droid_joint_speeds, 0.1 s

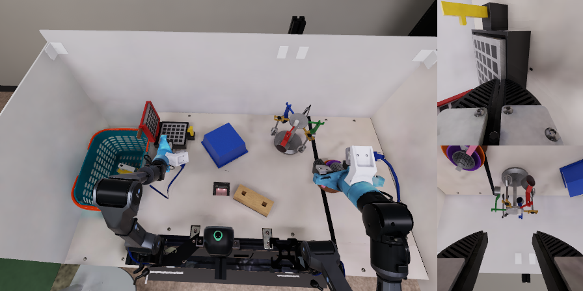R joints 3 41 -67 -4 70 3, 208 -286 483, 77 -2 -63, 1 100 -2, 63. L joints -4 99 -33 -4 -26 92, 421 274 198, 82 0 -57, -57 0 -82, 0. Camera -89 29 1077, 50 3 -86, 4 -100 -1

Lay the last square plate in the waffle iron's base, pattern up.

[0.00, 0.00, 0.00, 0.00, 0.00, 0.00, 0.33, -0.01, 0.03, -0.05, -0.02, 0.01, 0.01, 1.00]
